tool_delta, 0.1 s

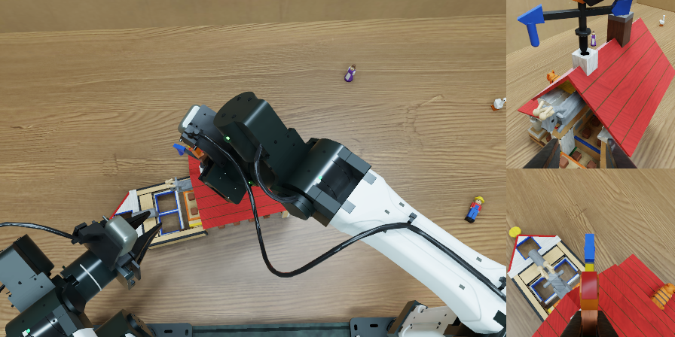R -68 613 236, -61 71 34, 48 0 88, 8. L -159 658 145, 64 27 71, 74 3 -67, 25. Camera 906, 0 94 34, 100 0 0

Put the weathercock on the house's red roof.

R500500500500500500492 L497500501499500498501
